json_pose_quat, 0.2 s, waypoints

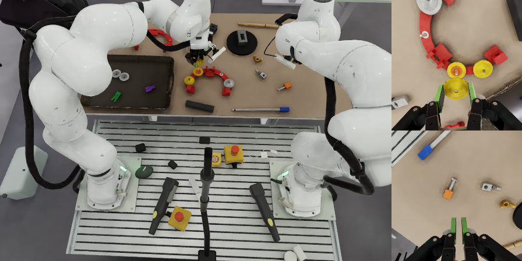R 412 -342 150, 7 -5 -100, 55 83 0, 12. L 451 38 98, -1 0 -100, -81 59 0, 45. Camera -313 9 1073, 41 2 -91, 4 -100 -1
{"right": {"position": [0.412, -0.342, 0.150], "rotation": [0.040, 0.288, 0.957, -0.012], "gripper": 0.012}, "left": {"position": [0.451, 0.038, 0.098], "rotation": [0.004, 0.454, -0.891, 0.001], "gripper": 0.045}}

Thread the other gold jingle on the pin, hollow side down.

{"left": {"position": [0.451, 0.037, 0.080], "rotation": [0.003, 0.453, -0.891, 0.002], "gripper": 0.005}}
